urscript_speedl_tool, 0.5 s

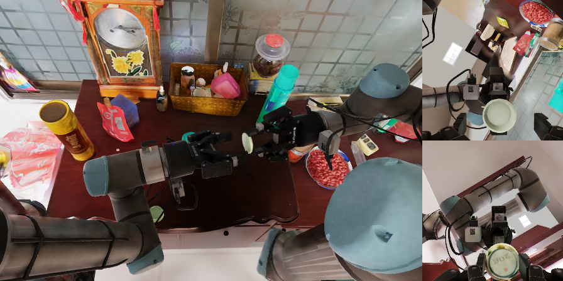R 130 518 306, -96 0 -29, -15 -86 48, 46. L 104 518 299, 96 0 29, -25 50 83, 87. Camera 959, 7 86 51, 100 -8 0

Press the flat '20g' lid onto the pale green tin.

speedl(in_tool([0.000, 0.000, 0.000, 0.00, 0.00, 0.00]), a=5) # right
rq_move(238) # right
speedl(in_tool([-0.115, -0.053, -0.115, -0.15, 0.13, -0.03]), a=5) # left
rq_move(0) # left
